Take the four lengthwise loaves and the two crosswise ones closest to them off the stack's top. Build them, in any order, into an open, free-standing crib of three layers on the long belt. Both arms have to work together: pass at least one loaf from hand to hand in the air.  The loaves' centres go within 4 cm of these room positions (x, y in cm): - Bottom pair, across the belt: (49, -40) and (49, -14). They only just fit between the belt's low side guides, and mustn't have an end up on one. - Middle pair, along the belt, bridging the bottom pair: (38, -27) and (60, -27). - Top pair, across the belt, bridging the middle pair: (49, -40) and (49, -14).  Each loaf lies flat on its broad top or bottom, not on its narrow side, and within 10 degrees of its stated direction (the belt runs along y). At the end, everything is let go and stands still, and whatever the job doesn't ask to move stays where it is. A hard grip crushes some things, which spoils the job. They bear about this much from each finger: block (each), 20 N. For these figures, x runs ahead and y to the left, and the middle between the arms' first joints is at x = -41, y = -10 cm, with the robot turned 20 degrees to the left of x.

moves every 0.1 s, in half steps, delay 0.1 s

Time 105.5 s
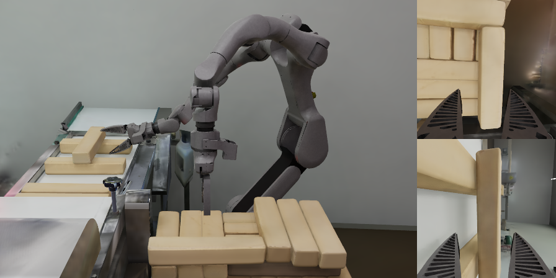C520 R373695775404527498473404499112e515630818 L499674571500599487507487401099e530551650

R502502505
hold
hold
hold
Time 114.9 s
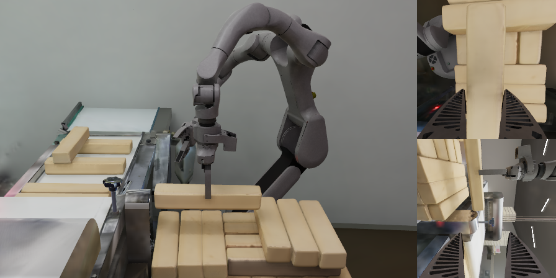C520 R470666672470509405497400492094e521626829 L500676607500600509501509400081e531541659

R562528455490482503500 L498492544504506501500
R562528455491482501500 L498492544504504501500
R561528457491484501500 L497490542506504502500
R556526459491486501500 L496492539506504502500
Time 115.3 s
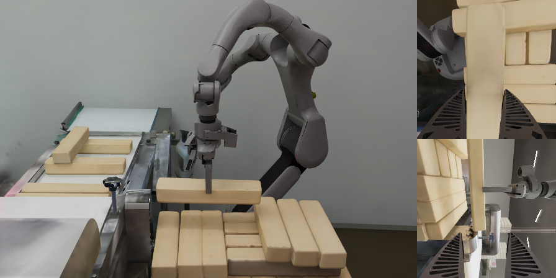C520 R481671664481502402500400498094e521632822 L501675615501599512498512401081e532538662

R548524465494488500500 L497492535504504501500
R541520471496490500500 L498494529504504501500
R529512481496492500500e510520480 L495496519
R525510484496494499500e511516483 L495496519
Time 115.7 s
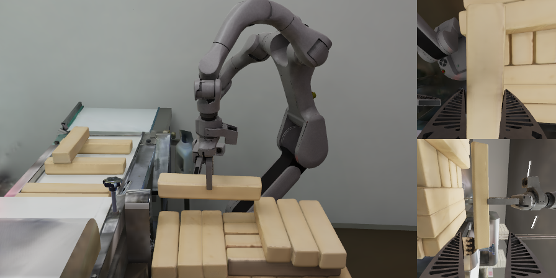C520 R488675658488498401501400502094e521636816 L502674620501599514496514401081e533536664

R525510486498494499500 L495496524504504501500
R527510487498494499500 L494496521
R521508489 L495496518
R519506490497496501500 L496496516
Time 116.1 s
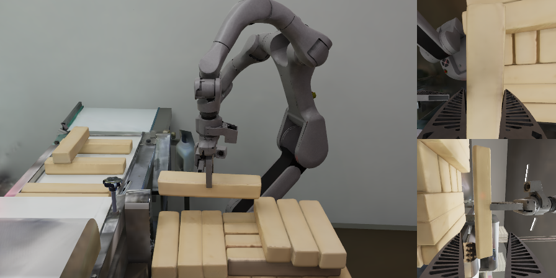C520 R491676656490496401500400504094e522639813 L502673623501599516495516401081e533535665

R518506492 L496498516
R517506494500496500500 L494498515502502501500
R515506495 L494498517
R514506497 L495496518504504501500
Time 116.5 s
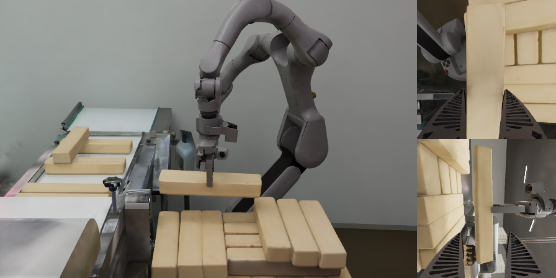C520 R493677654491495401501400505094e522640811 L502673624501599516495516401081e534534666

R512504496498496499500 L497496514
R510502497 L496498509
R510502497 L496500509
R509500499 L496500509
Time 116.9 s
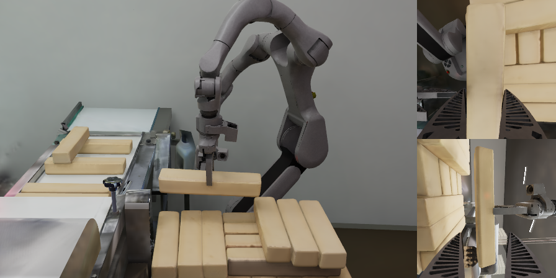C520 R493678654492495400500400505094e522640810 L502673626501599517494517402081e534533666

R509500499 L495498507
R505498498 L493498506
L497500503
hold
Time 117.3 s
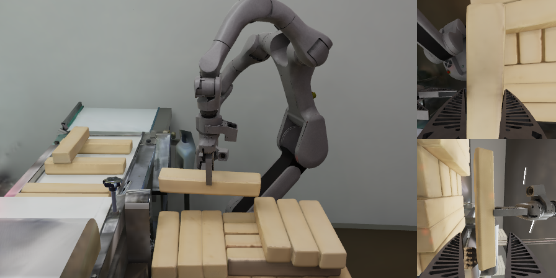C520 R494678654493495400500400505094e522640810 L502673627501598517493517402081e534533666

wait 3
R499500491
R500500483
R497498458
R494498436
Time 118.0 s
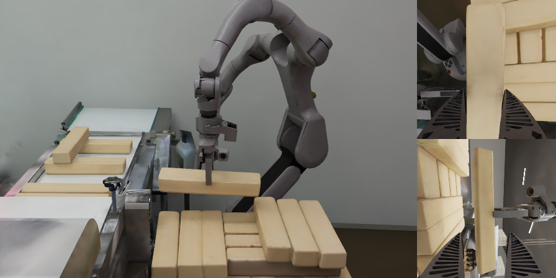C520 R495677651493494400500400506094e522641808 L502673627501598517493517402081e534533666

R493496450
R492494454
R491498451
R493494450
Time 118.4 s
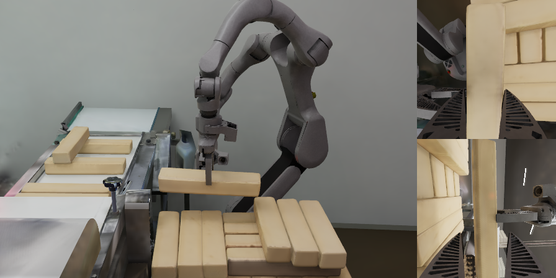C520 R495677641494495400500400505094e521643800 L502673627501598517493517402081e534533666

R493496463
R496496471
R498498476
R499498480
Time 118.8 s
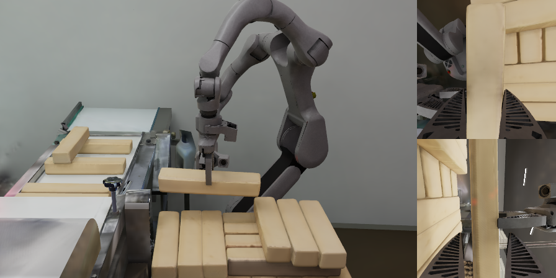C520 R495677634494494400501400506094e521644794 L502673627501598517493517402081e534533666

R496500488
R495500490
R495502490
R498500489
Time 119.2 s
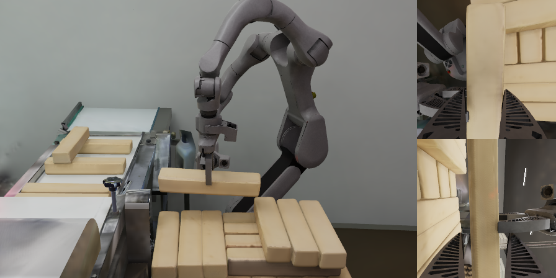C520 R496676631494494400500400506094e521645792 L502673627501598517493517402081e534533666

R498502489
R497502492
R498502495502502501495
R498502493502502501495
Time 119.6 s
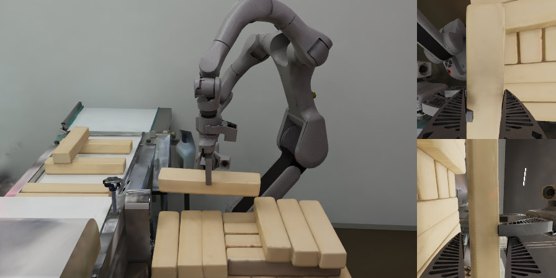C520 R496676629494494400501400506093e521645790 L502673627501598517493517402081e534533666

R500502496500500500492
R498502499501500498492
R498500499500500500492
R498500499500502500492e508504501
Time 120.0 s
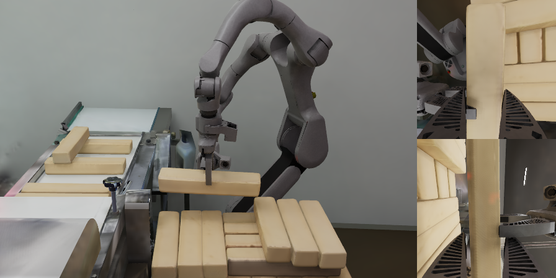C520 R496676629493494400501400506081e521645790 L502673627501598517493517402081e534533666

R497502501500502500492e508504501
R500502500501500498492
R498500499500500500492
R496500500500500500492
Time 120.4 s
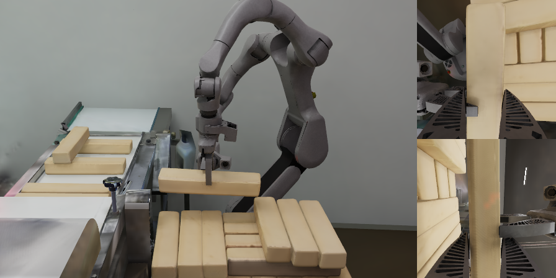C520 R496676629493494400500400506070e522646790 L502673627501598517493517402081e534533666

R496500500500500500492
R497500501500500500492
R498500499500500500495
R498500499500500500495
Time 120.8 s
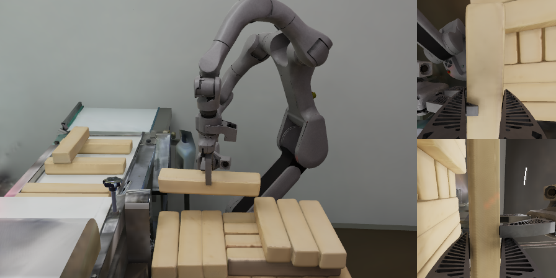C520 R496676629493494400500400506067e522646789 L502673627501598517493517402081e534533666

R498500499500500500506
hold
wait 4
L500500500501500498521
L500500500501500498521
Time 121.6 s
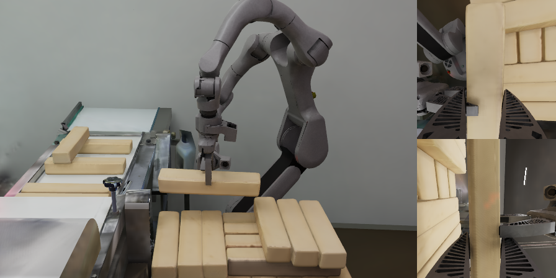C520 R496677629493495400500400505067e522646789 L501672627501598517493517402084e534533666

R500496500 L503502499498500499513
R502496501
R502496501
R502496501
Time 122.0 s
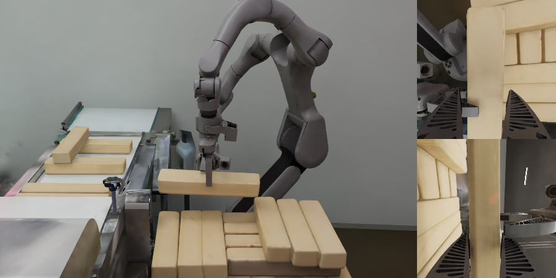C520 R496677629493495400500400505067e522646789 L502673627501599517493517402100e534533666

hold
L498496499
L498492499
L500466489
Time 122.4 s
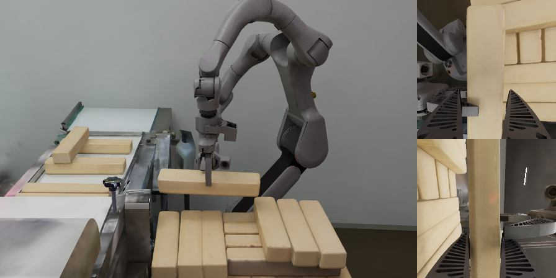C520 R496677629493495400500400505067e522646789 L502672627501599517493517402100e534533666

L502440477498498499500
L502450477
R499498502 L503470458492492499495
R497498503 L509480437487488499495
